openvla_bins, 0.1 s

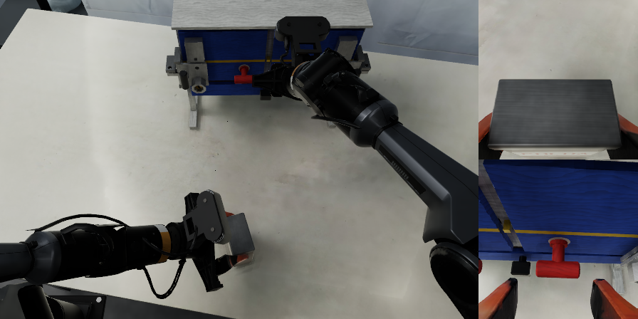R 102 -149 657, -2 -24 97, 100 -1 2, 58. L -10 140 635, 72 12 68, 28 85 -44, 69. Camera 704, 1 -47 -88

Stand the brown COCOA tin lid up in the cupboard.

128 128 128 128 128 128 147 128 127 126 129 129 127 138
